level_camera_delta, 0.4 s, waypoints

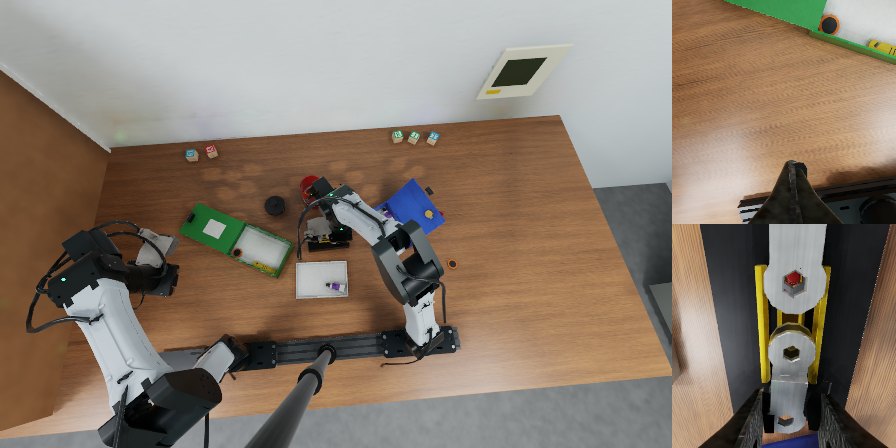R 4 854 279, 1 100 0, -12 1 99, 32. L -399 682 115, 3 98 20, 99 0 -12, 0. Camera 896, -1 94 34, 100 1 0

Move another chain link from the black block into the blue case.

R503497498501500501483 L500500500
